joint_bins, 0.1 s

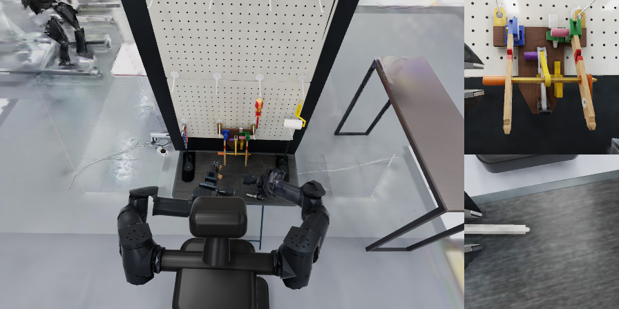R joints -56 -30 93 -69 -24 39 37, 469 -185 23, 4 17 -98, 98 -22 1, 30. L joints -51 29 -98 -105 -5 68 39, 538 49 258, 98 -20 0, 1 2 -100, 23. Camera -149 -43 1369, 55 1 -83, 3 -100 1

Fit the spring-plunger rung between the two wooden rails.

129 130 128 131 128 127 128 72 128 128 128 128 128 128 128 53
